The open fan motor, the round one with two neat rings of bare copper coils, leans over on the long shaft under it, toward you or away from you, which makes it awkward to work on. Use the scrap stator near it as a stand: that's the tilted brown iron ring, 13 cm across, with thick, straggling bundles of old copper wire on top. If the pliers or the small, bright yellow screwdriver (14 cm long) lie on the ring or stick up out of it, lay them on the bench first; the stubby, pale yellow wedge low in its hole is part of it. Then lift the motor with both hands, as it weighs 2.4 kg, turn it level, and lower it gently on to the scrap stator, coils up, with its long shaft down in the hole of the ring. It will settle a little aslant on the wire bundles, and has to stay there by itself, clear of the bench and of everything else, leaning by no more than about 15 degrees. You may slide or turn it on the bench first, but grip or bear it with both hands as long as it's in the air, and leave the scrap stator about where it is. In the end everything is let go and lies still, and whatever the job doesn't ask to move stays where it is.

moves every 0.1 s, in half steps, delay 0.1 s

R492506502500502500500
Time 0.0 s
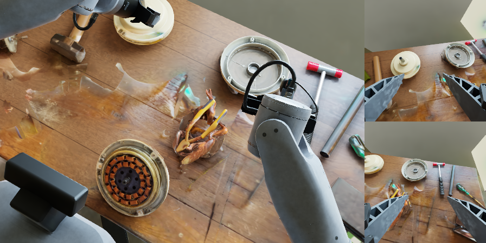C565 R552709353523581554593499462082e561684248 L478712421536582544578500437083e382670367

R481512503498504501500
R447532511496510502486
R418546517496514502486e497506558
R391560522496512505479e497488574
R396556522496516502486
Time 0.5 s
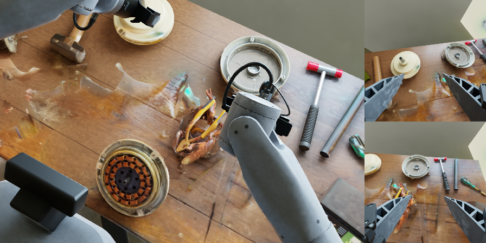C565 R541717355527583549588499453066e560685257 L478712421536582544578500437083e382670367

R394556523496516502480
R392554524496514500487
R401556526496514500482e465440621
R403558527497514499488e451456620
R422566528498510496492
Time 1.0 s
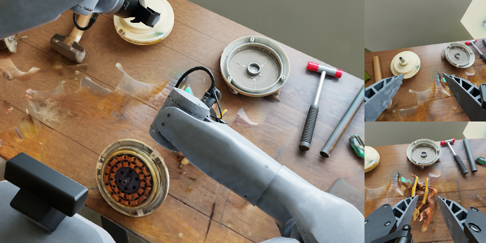C565 R516733359532586540578500438036e556676281 L478712421536582544578500437083e382670367

R434578524497504499500
R457564514
R473540505e477482533
R490516503e489470522
R504498507
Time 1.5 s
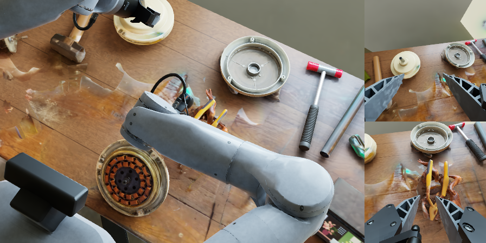C565 R504747363532587538576500435031e547676295 L478712421536582544578500437083e382670367

R502496504
hold
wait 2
R505510504
R509518509
R512524509e494480510
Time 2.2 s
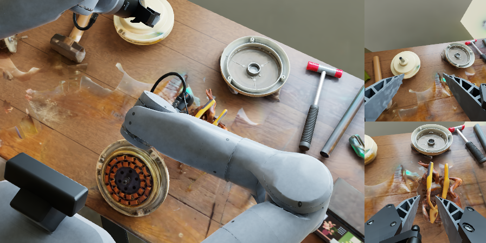C565 R505747364533586539576500435031e547674296 L478712421536582544578500437083e382670367

R508522507e491472514
R513510511
R509508509
R505508504
R504508503e491478512
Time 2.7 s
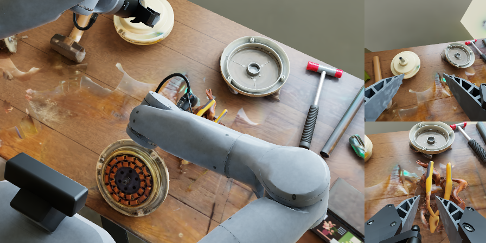C565 R507751366533586538576500435031e546671298 L478712421536582544578500437083e382670367

R504510503e489472513
R508504507
R506506506
R505508504
R502506504500500500469e495490507
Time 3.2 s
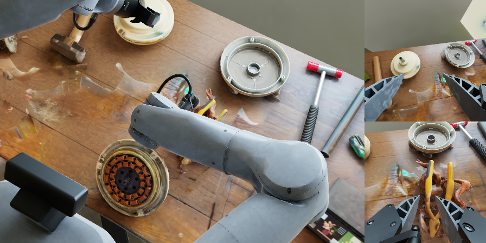C565 R508753367533586538576499435031e545667299 L478712421536582544578500437083e382670367

R500504500499500498469e495490507
R501496502501500497483
R502496504502500499490
R502498504500500500490
R501498502500500500490
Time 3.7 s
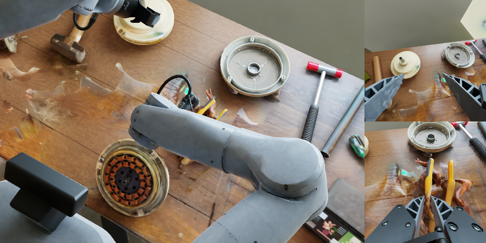C565 R508754367534586538576499435012e544667300 L478712421536582544578500437083e382670367

hold
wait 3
R500494500
R501488502
R499474503
R497462504
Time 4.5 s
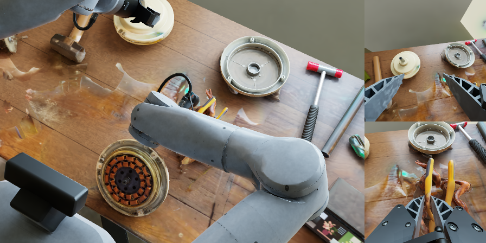C565 R508753367534586538576499435012e544665300 L478712421536582544578500437083e382670367

R496448509e496454500
R497440511e494446501
R498450513
R498468508
R496488502
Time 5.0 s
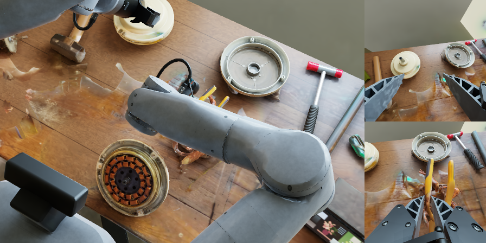C565 R508741369534586538576499435012e544657299 L478712421536582544578500437083e382670367

R498496501
hold
hold
R505500493498498501490
R514502488496496502490
R542502468492488506490
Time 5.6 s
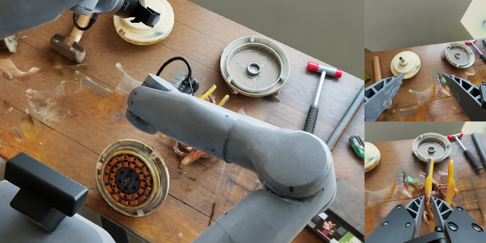C565 R508740369533586538577499436012e545656297 L478712421536582544578500437083e382670367

R568504450485480510490
R593504436483480511490
R598504434483480511490
R598510434483480511490
R593518436483482511490
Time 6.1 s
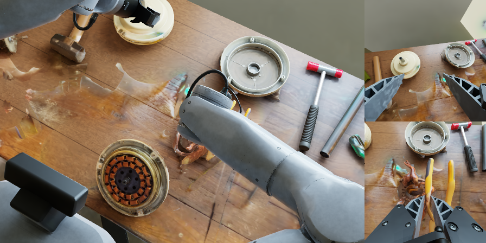C565 R525742356518593531589498454012e557655277 L478712421536582544578500437083e382670367

R580546446487488509490
R569570456491494505490
R550590457491496505490
R540598460493496504490e507550480
R526586472495498503490e505546493
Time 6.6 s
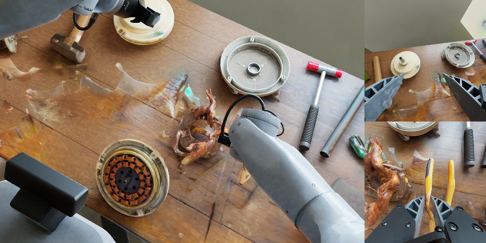C565 R541756345510596525594499465012e562660263 L478712421536582544578500437083e382670367

R512576480496502505490
R501552493
R499540494
R496524497
R498516496
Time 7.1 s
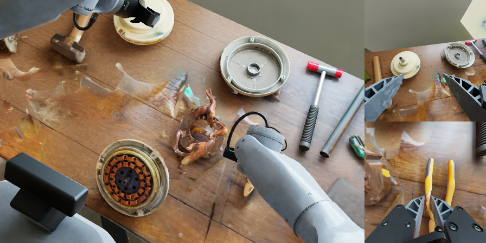C565 R544769343508597523594500465012e562667263 L478712421536582544578500437083e382670367

R499508498500500500517
R499504498500500500517
R498502496498500501513
R498504496
R498504496
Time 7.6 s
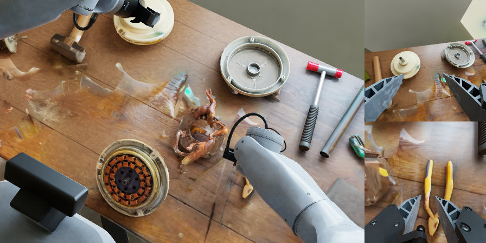C565 R544770343508597523594500465027e562667264 L478712421536582544578500437083e382670367

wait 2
R498486496
R497470495
R496444493502500499506
R492428489502500499506
R494450497
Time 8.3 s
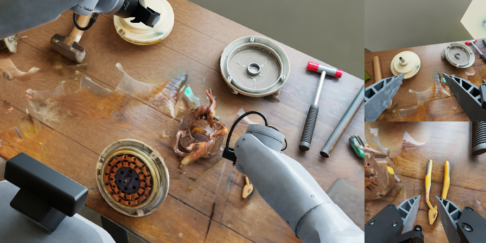C565 R543764340508597522594500465031e562665261 L478712421536582544578500437083e382670367

R499478503
R502496499
hold
hold
hold
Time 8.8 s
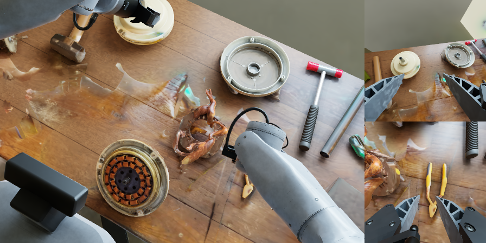C565 R542759340508597523594500465033e562664259 L478712421536582544578500437083e382670367

hold
L502502499e500500500
L508508494496500497500e500498500
L517518486494500494500e503498501
L528526480491502491500e503496501
L534532475487502489500e505494502
L539536475487502484500e505492502
L541540471486502483500e505492502
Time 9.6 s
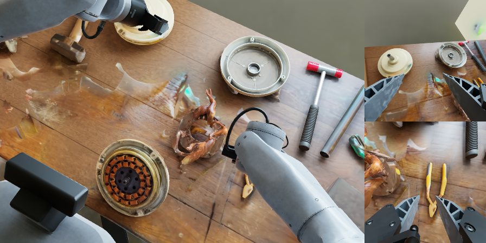C565 R542759340508597523594500465033e562664258 L485717416544582537576488437083e383669367

L543544470486500483500e508490502
L546542471484500479500e509488504
L543542475486502478500e508488502
L538540482489500476500e508488502
L535536486490500473500e508486502
